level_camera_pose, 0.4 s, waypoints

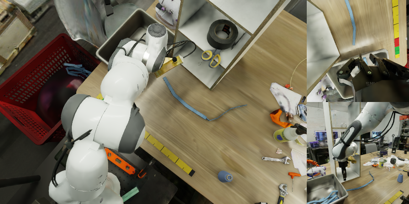R 18 1132 459, 1 100 -3, -84 -1 -54, 32. Camera 1320, 1 97 24, 100 -1 0
R504783365501600497416499446032

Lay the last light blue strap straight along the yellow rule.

R520809366500600500412500452032
